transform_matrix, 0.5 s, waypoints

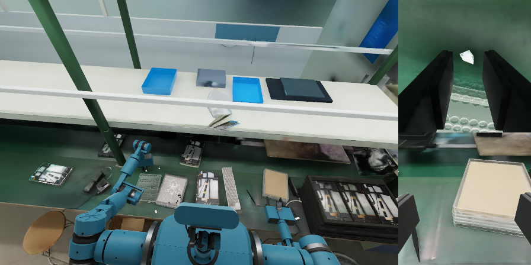R 387 -429 140, 94 -2 -34, -2 -100 2, 72. L 589 456 29, -1 0 -100, 26 -97 0, 21. Camera -111 16 1252, 67 4 -74, 8 -100 2
right matrix: 0.336 -0.016 0.942 0.387 0.013 -1.000 -0.022 -0.429 0.942 0.020 -0.336 0.140; gripper: 0.072
left matrix: 0.967 0.256 -0.006 0.589 0.256 -0.967 -0.005 0.456 -0.007 0.003 -1.000 0.029; gripper: 0.021

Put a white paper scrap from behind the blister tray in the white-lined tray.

right matrix: 0.336 -0.015 0.942 0.387 0.014 -1.000 -0.021 -0.429 0.942 0.020 -0.336 0.140
left matrix: 0.940 0.342 -0.004 0.588 0.342 -0.940 0.000 0.460 -0.004 -0.002 -1.000 0.012; gripper: 0.022
